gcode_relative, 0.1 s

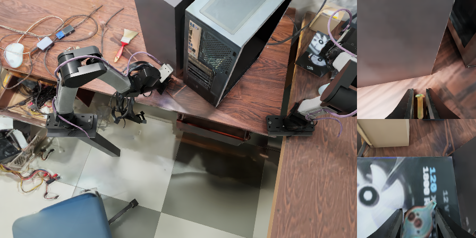R 306 -660 118, 62 -40 -68, -54 -84 1, 32. L 223 47 5, 53 -63 -58, -77 -64 0, 11. Camera -287 -6 979, 30 1 -95, 1 -100 -1

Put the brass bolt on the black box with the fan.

T1 G91 G1 X0.0 Y0.0 Z0.0 A-0.1 B-0.2 C0.0 S28.2
T2 G91 G1 X0.5 Y0.4 Z0.2 A0.0 B0.0 C0.2 S0.8
